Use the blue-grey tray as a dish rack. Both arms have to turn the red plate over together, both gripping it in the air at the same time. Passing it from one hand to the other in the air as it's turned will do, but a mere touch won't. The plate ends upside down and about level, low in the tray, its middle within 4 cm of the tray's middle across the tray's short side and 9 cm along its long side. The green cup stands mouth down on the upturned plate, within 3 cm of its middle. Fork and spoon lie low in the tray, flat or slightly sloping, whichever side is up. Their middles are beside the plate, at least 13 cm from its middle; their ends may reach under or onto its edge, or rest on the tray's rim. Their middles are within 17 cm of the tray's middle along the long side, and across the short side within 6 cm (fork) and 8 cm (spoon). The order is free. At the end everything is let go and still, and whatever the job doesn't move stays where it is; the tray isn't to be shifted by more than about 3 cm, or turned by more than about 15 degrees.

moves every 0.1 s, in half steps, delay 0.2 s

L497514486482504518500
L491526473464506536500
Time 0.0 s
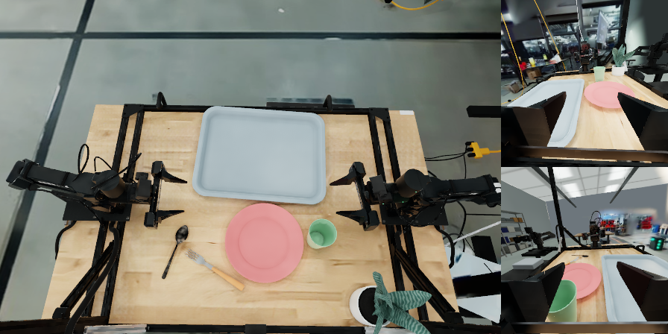C567 R564709317400502491491506599080 L461716320600508497496509400080

L485536455446502556485
L482542446439496567485
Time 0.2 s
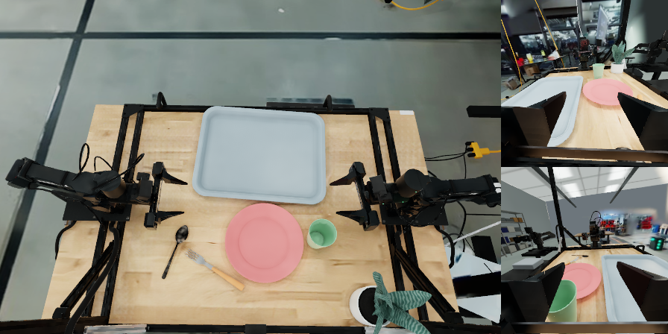C567 R564709317400502491491506599080 L461719318598520494494497400080

L480542442439486571475
L480544442443478574483
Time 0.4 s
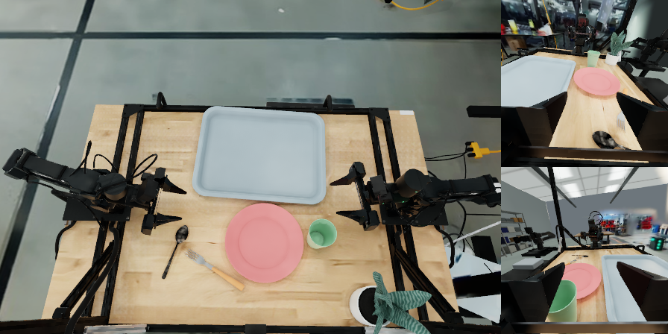C567 R564709317400502491491506599080 L459723313591540488498476403068

L477546438452470577475
L478546442460462579483
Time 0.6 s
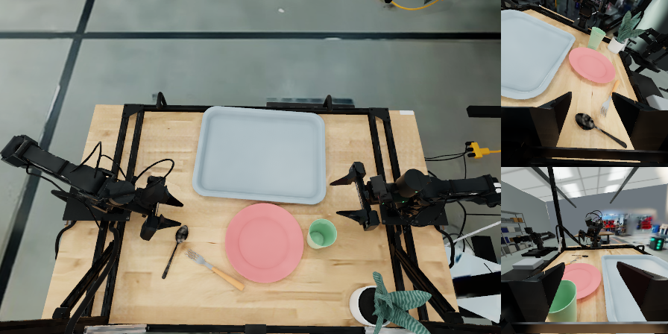C567 R564709317400502491491506599080 L456728307579560484513458410054

L478546444470454578480
L481548450478446577488
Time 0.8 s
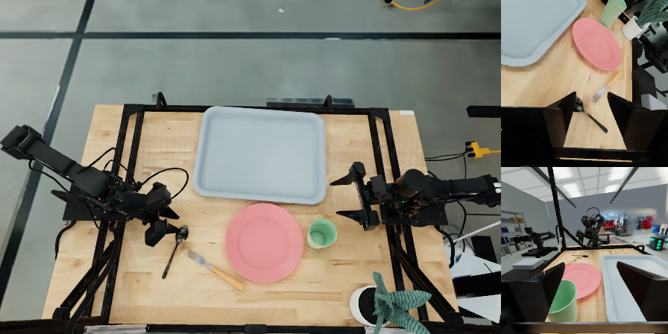C567 R564709317400502491491506599080 L454734301561578484538454420040

L483546454489442572492
L484548461499436570500
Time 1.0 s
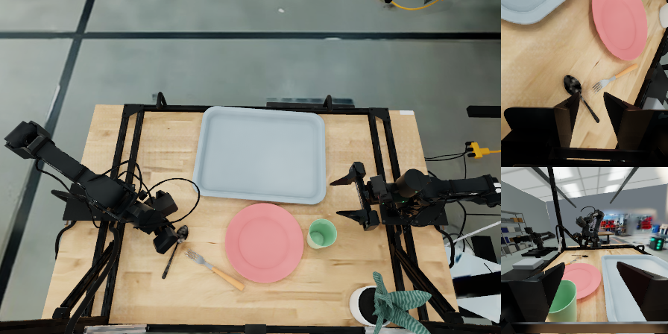C567 R564709317400502491491506599080 L451739296540590486562462432031

L489540473508444557500
L494532483511452545500
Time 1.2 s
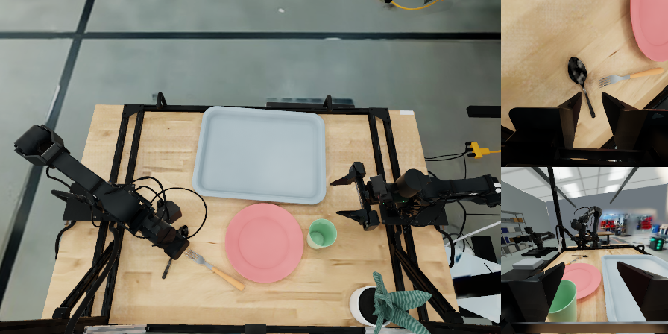C567 R564709317400502491491506599080 L450744292519598493583480448030

L499518492508474523500
L502504496503490508500
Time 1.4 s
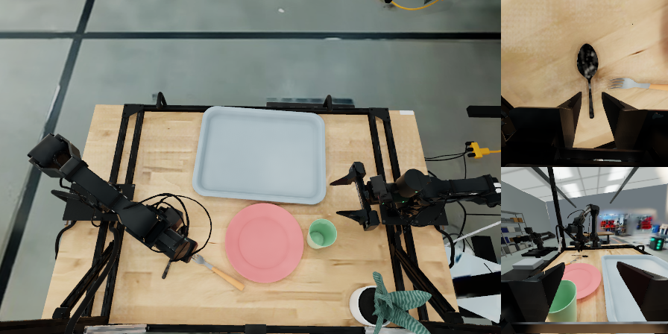C567 R564709317400502491491506599080 L449748290503600499593497463030

hold
L504496498
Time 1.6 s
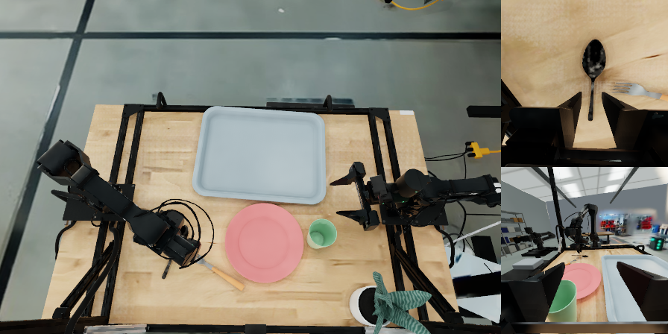C567 R564709317400502491491506599080 L449749290499600500595501468030

L504496498
L504496498
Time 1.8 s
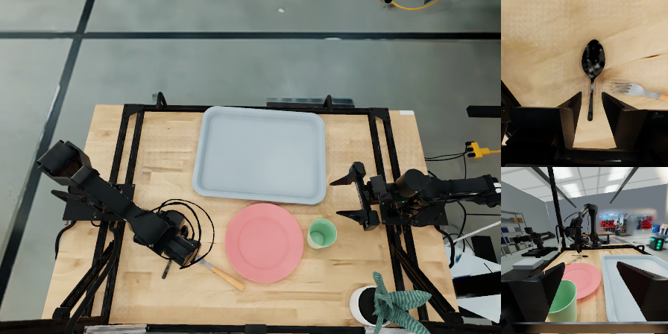C567 R564709317400502491491506599080 L449749290499600500595501468030

L504498498
L504498498
L504498498
hold
L504496498
L502498498
L504498498
R476506480491500489500 L506518497
R452512461483500476500 L508538499500502498500
R425516440476502466490 L506536499
R410524429474504461490 L506524497
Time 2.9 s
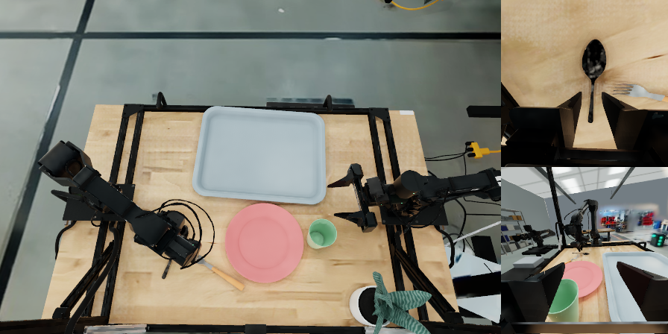C567 R560710313401509491492511599080 L449752290499600500594501467030

R401528418475506458484 L504512498498500498470
R397532418477508456490 L504508498500500500470
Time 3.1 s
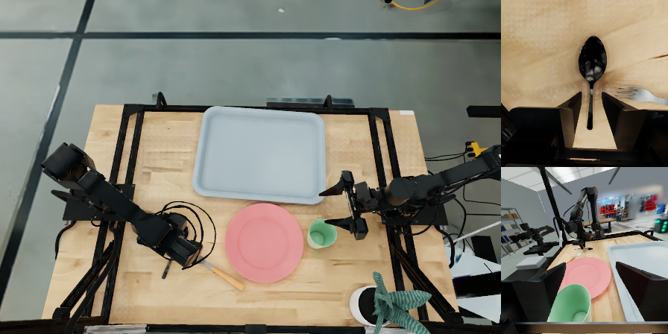C567 R551713306403523491496521598071 L449755290500600500594500467030

R396532414479510458485 L504502498500500500482
R397536416484512459489 L504500498500500498495
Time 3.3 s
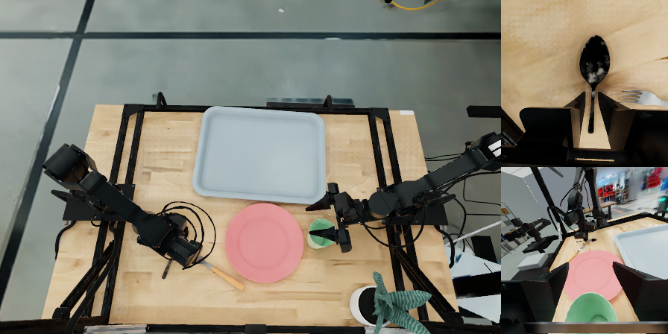C567 R541716298407537491502528596062 L449756291500600500594501467005

R401538416488514461484 L504498498500500498495
R401542418490514461489 L502494498500500500495
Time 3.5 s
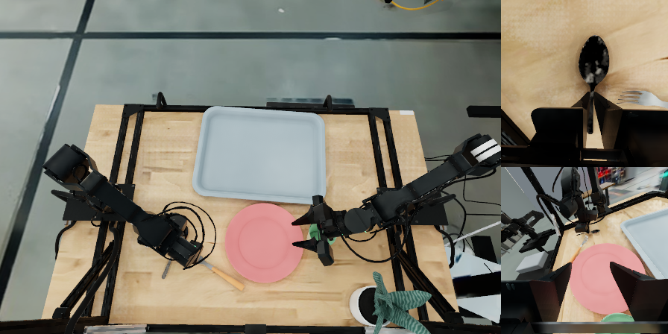C567 R531720289413549492511533594053 L449756291500600500594500467005

R403548420494518460486 L503468510
R405554422498520460491 L506444521500496500495
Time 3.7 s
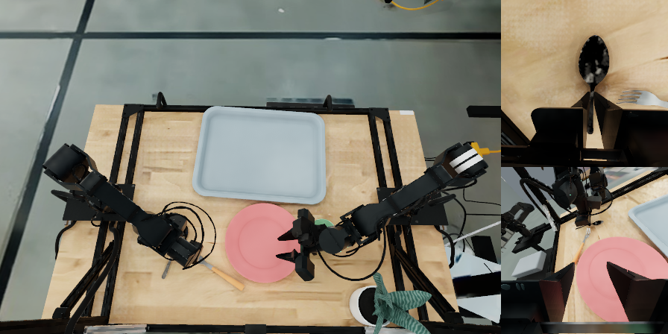C567 R520724281420560495520534592043 L449756290500600500594500467005

R414566427504522459494 L520446558500492498495
R416572432506524459500 L534462589500490498495
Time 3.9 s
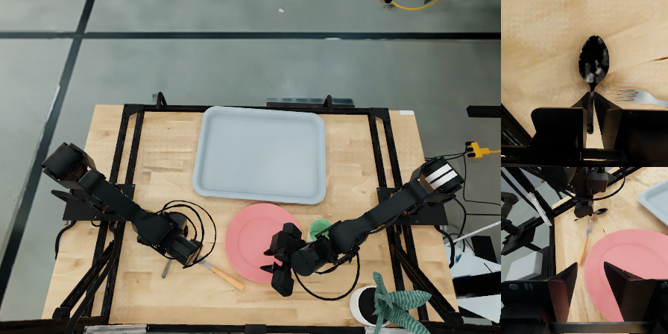C567 R511730273429571500531531590036 L449751293499600500595501467005

R438574450510522465500 L538476597500490498495
R458572468513522472500 L536480589500492498495
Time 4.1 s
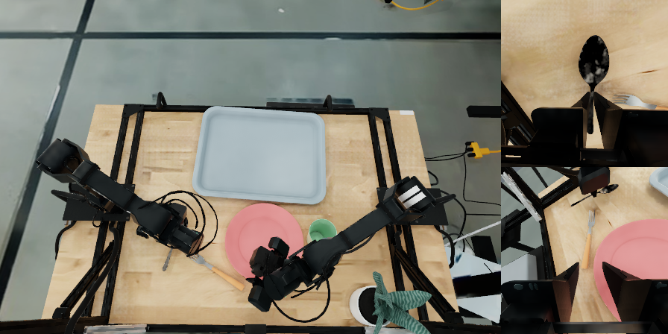C567 R502737266440580507542524588034 L452747301500600500596501471005

R482542484508512485500 L521488548
R496514496504504496500 L509494513
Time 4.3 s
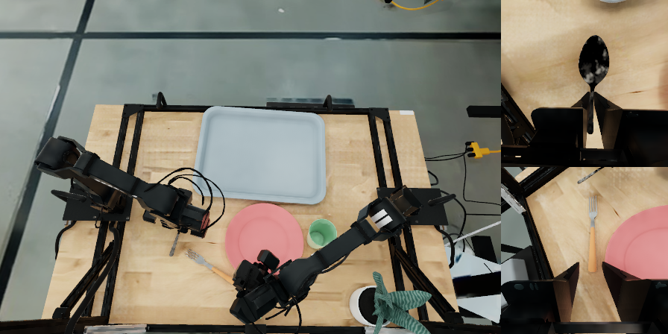C567 R497745263450585515551515585034 L455745310499600500597501474005

L502498496
L504496500
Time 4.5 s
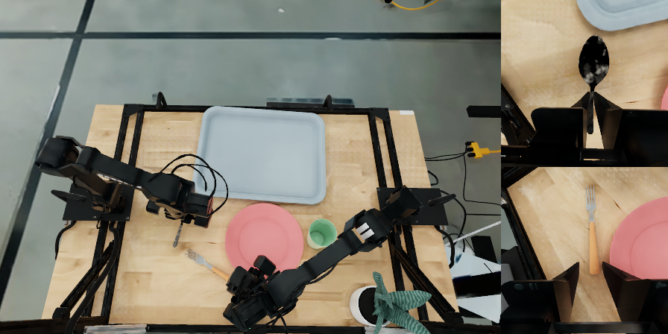C567 R497747262452586517553513584034 L456745312499600500596501474005

L504496500
L506496497
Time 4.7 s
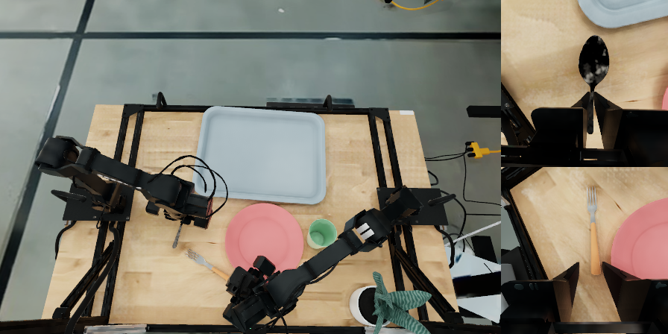C567 R497747262452586517553513584034 L456745312499600500597501474005

L504498500
L504498500
